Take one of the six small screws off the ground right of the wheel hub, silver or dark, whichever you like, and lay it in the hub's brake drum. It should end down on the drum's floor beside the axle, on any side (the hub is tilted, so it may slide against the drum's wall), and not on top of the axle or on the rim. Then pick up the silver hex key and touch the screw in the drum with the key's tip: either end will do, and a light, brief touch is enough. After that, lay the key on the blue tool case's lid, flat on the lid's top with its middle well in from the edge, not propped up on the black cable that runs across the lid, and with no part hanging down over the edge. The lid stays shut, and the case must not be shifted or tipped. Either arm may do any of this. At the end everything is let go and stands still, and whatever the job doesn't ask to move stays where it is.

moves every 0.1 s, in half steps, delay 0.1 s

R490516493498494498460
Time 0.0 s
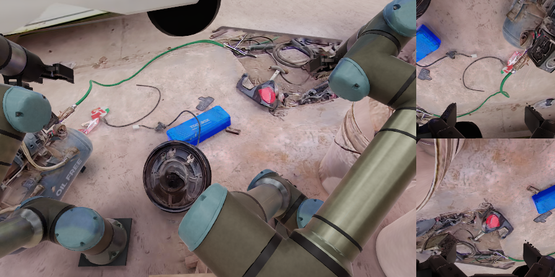C558 R586634394500588548400501498087 L385632389499586550400500499088

R481534485494488498460
R462566469488476493460
R451586459486470493460
R437610450483462491465
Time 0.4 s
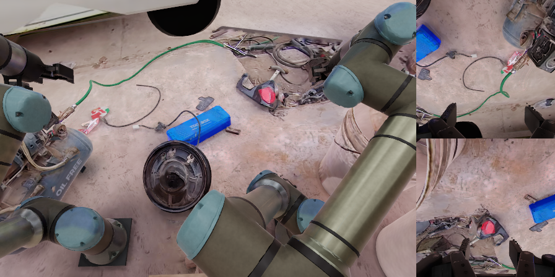C558 R581642390498590544401504489051 L385632389499586550400500499088

R434618445481458491473
R430624443479456489487
R432622443481456489500
R432622445481456489500
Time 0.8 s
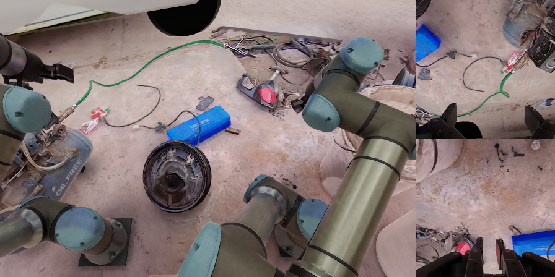C558 R569663380494595531407507463020 L385632389499586550400500499088

R432622443481456489500
R432622443481456489500
R432622443481456489500
R432624443481456491500
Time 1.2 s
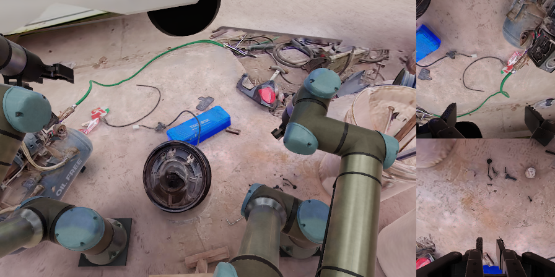C558 R555689369495599516424506435020 L385632389499586550400500499088

R432624443479456491500
R434624443479456491500
R434622443481456489500
R438616446483460489500
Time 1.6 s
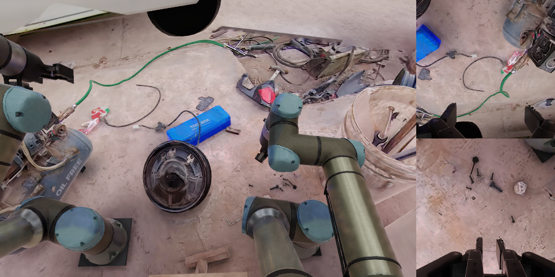C558 R542711359498600502446501416020 L385632389499586550400500499088

R441608450483462491500
R456582463486472493500
R468560472488478495500
R485528487496490498500
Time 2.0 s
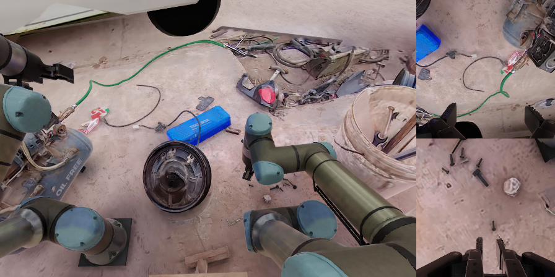C558 R534726352503600494462496408020 L385632389499586550400500499088

R494512494
hold
hold
hold
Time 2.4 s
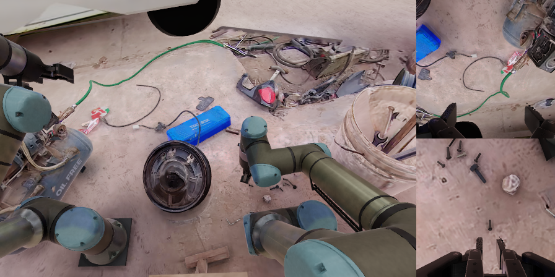C558 R533729351504600493465495406020 L385632389499586550400500499088

hold
R511514491500496496500
R521526483502494494500
R523546484502494494500
R517558487
R511552493
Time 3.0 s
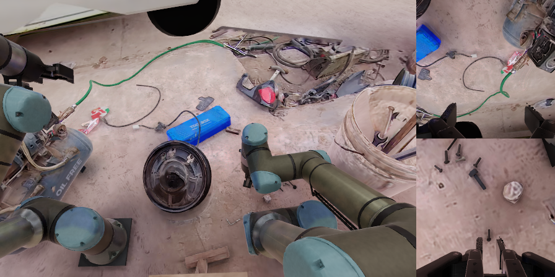C558 R536734348507600494468497405020 L385632389499586550400500499088

R506538494
R502518500
R500508500
hold
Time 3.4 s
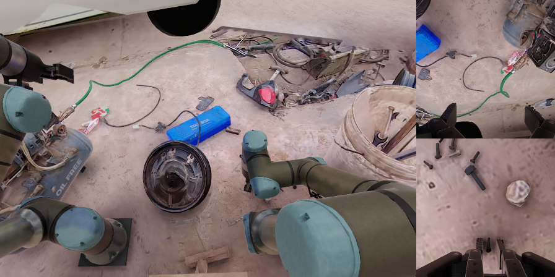C558 R537741347507600494468497405020 L385632389499586550400500499088

R500500500
hold
hold
hold
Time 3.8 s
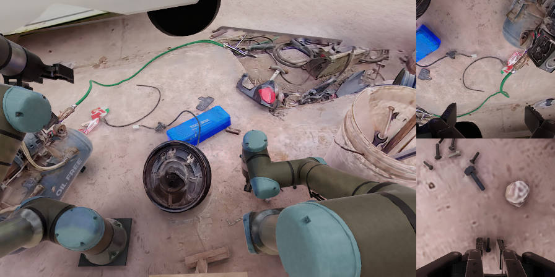C558 R537740347507600494468497405020 L385632389499586550400500499088

hold
R500498500500500500480
R500496502500500500480
R500496502500500500480
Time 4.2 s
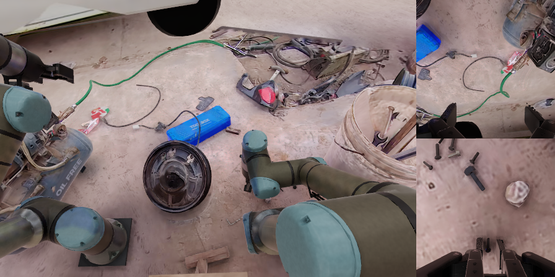C558 R537740347507600494468497405005 L385632389499586550400500499088

R500498502500500500495
R500500502500500500495
R500500502500500500495
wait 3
R500476502
R498454504
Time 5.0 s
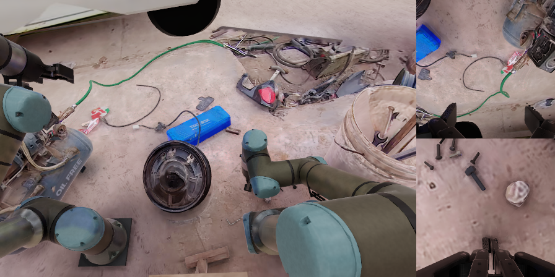C558 R537740347507600494468496405005 L385632389499586550400500499088

R476420504502496498495
R454408503502492498495
R430394499507462488495
R424394499511436481495
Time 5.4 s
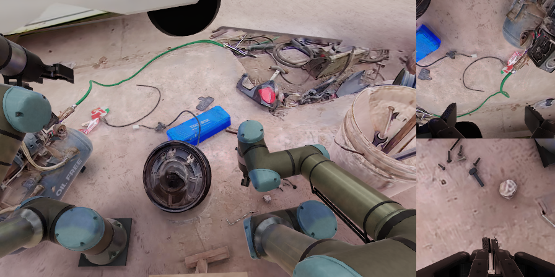C558 R532726348509599495472498404005 L385632389499586550400500499088

R412392494514422477495
R410392496511428479495
R398398493509428479495
R394404495512426477495
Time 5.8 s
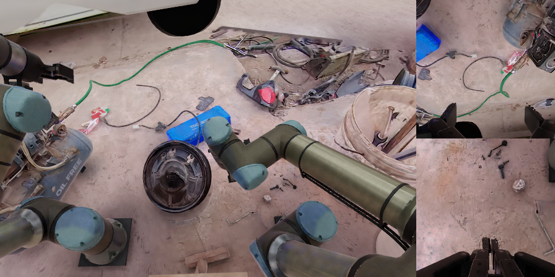C558 R516706347521597510517506402005 L385632389499586550400500499088

R382422492512426477495
R374434493512428477495
R364468491511430479495
R358488490511432479495
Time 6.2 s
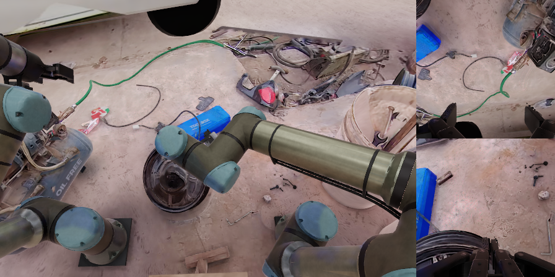C558 R494692346526592529561507421005 L385632389499586550400500499088

R364514491509438481495
R372518493509442481495
R402520495507456486495
R424514495505466490495
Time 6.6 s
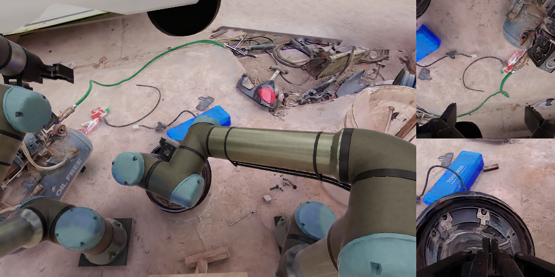C558 R470693345523587544587502450005 L385632389499586550400500499088

R462508497502484494495
R484504497502492498495
hold
hold
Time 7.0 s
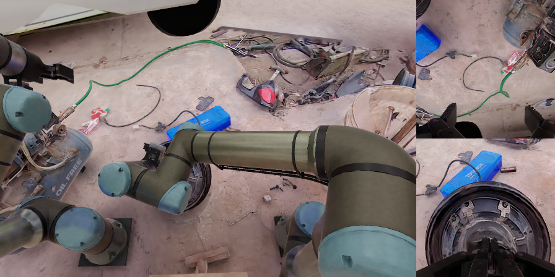C558 R462694345521585548592500460005 L385632389499586550400500499088

hold
hold
R505518510498504498495
R509536521498510500495
R512554533498510500495
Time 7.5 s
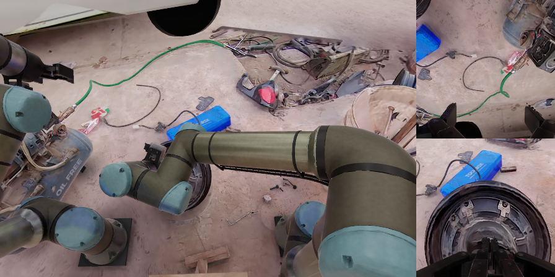C558 R463696345521585548591500459005 L385632389499586550400500499088

R514560533498508500495
R516560533
R516558531
R512548525
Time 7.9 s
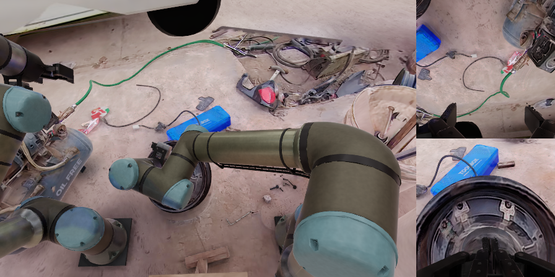C558 R465706351523586546589500455005 L385632389499586550400500499088

R511540521
R505522510
R504510506
hold
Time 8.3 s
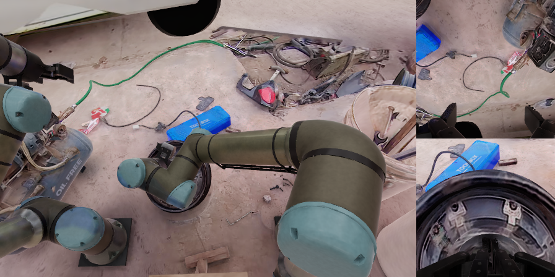C558 R467712354523586546589499455005 L385632389499586550400500499088

hold
R500502500500500500514
R500502500500500500511
R500500500500500500511
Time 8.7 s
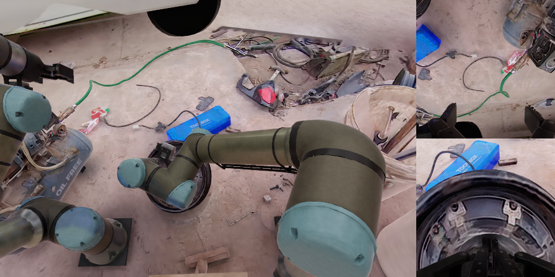C558 R467712354523586546589499455010 L385632389499586550400500499088

hold
R495480490
R489458479
R485432461
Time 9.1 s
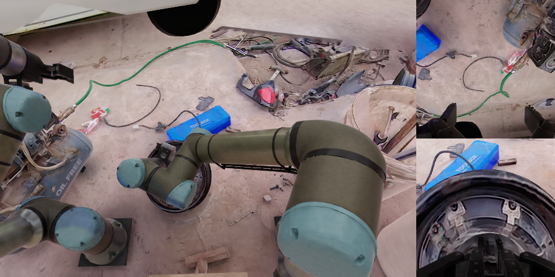C558 R467710353524586546589499455016 L385632389499586550400500499088

R487424451
R518442435498506504500
R547468429494514506500
R588502418485528509500
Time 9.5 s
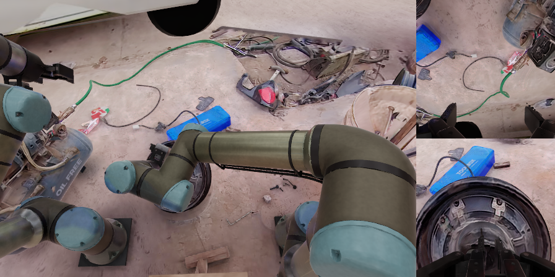C558 R467699344524586544588499453016 L385632389499586550400500499088

R604520415479536511500
R620536414477540512500
R622542418477540512500
R622552420477540512500
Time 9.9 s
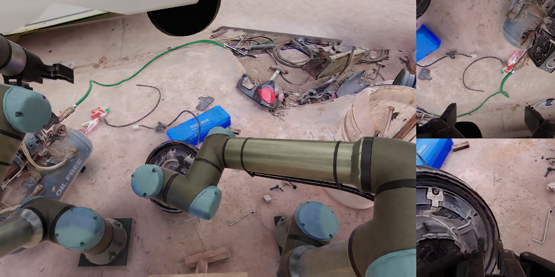C558 R486703328526593527576498435016 L385632389499586550400500499088

R620558420477542514500
R605572429479534513500
R590582440483528511500
R563576460487520507500
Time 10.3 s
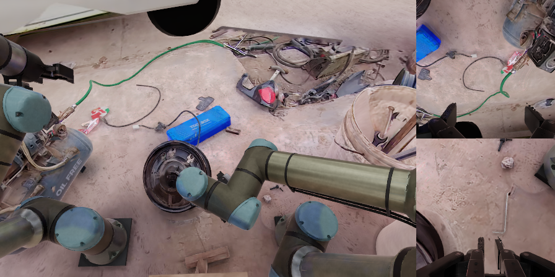C558 R507715315523597508559493420016 L385632389499586550400500499088

R544564471492518505500
R519534487496510502500
R506516494
hold
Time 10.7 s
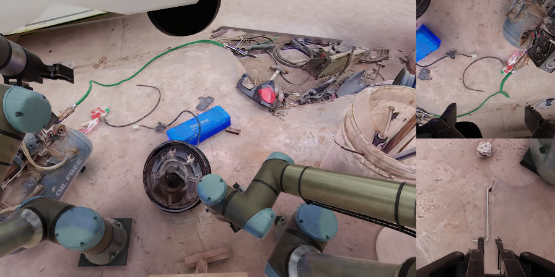C558 R515725310521598501552490415016 L385632389499586550400500499088

hold
hold
hold
R506516502
R514534503504498502500
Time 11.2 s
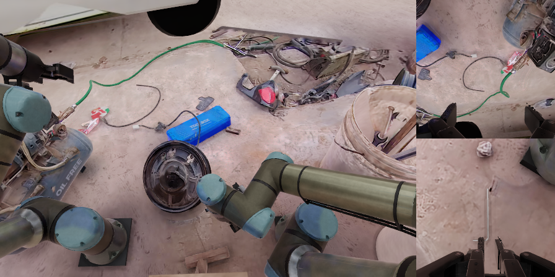C558 R515726310520598501552490415016 L385632389499586550400500499088

R524558504
R526568506504498500500
R522558505
R516542503
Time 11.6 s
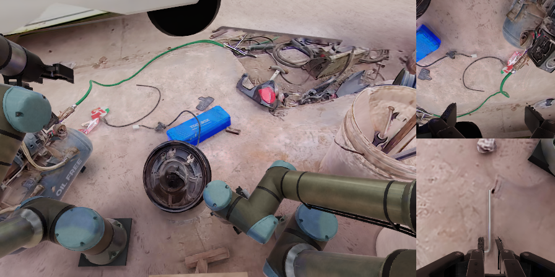C558 R519737311520598504553493415016 L385632389499586550400500499088

R508518501
R504508500
hold
hold
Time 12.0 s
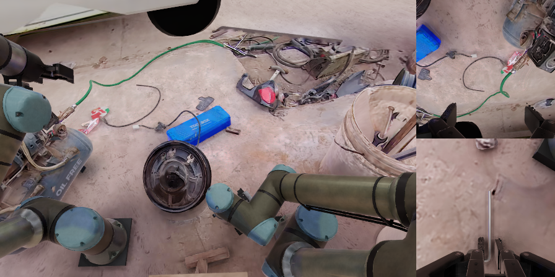C558 R519739311520598504553492415016 L385632389499586550400500499088

R502502500500500500484
R502502500500500500484
R502500500500500500485
hold
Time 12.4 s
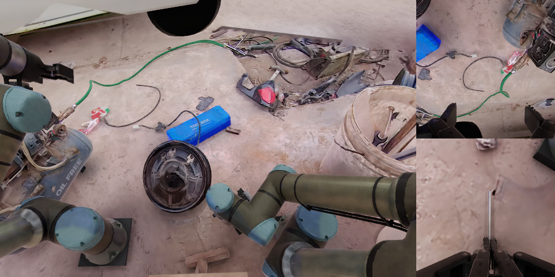C558 R519739311520598504553492415003 L385632389499586550400500499088

hold
hold
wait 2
R498478502
R496456504
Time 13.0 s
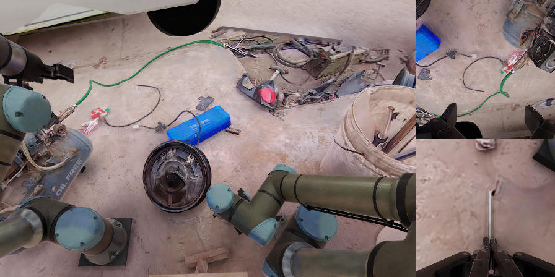C558 R520738311520598503552492415003 L385632389499586550400500499088

R471422514500500502497
R448408521500502504497
R420398529499504512497
R408398530499506518497
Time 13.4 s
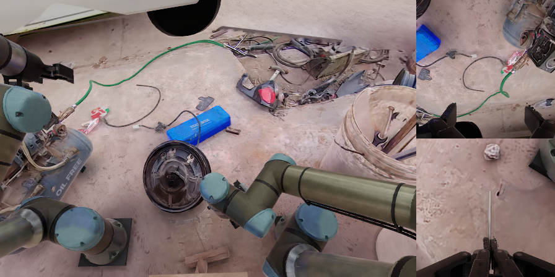C558 R514725314518598503552493415003 L385632389499586550400500499088

R398400533499506520497
R396402533501508518497
R391412535499506516497
R389416535499506518497
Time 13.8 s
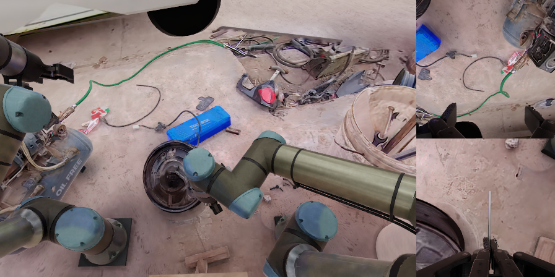C558 R493705321506600503548500412003 L385632389499586550400500499088

R381430538499506516497
R377438538499506516497
R369456541499506516497
R367466543499506516497
